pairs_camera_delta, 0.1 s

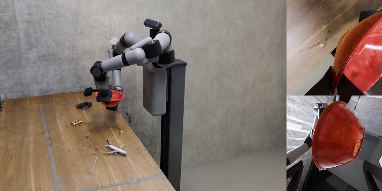R -182 10 1908, 0 -19 -98, -19 96 -19, 89. L -191 40 1758, 13 61 79, 15 -79 59, 6. Base. Camera 836, 0 -94 -34

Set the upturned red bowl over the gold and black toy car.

R: position x=-1 y=+2 z=-5 rotation rx=+0.8 ry=+0.7 rz=-0.9 grip=+1 | L: position x=+0 y=+0 z=+0 rotation rx=+0.1 ry=+0.2 rz=+0.1 grip=-6 | base forward=+0 left=+0 turn_left=+0.0
